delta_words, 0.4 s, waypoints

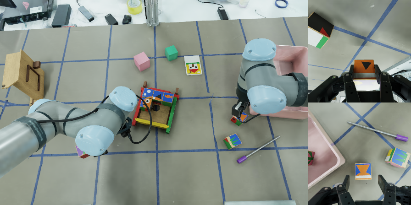R 320 711 281, 19 97 -17, -68 0 -73, 65. L -271 711 139, -55 79 -28, 45 0 -89, 45. Camera 801, -4 91 41, 100 4 0

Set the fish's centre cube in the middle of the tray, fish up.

R right 0 open 1 L right 50 up 108 away 34 tipaway 0 close 40
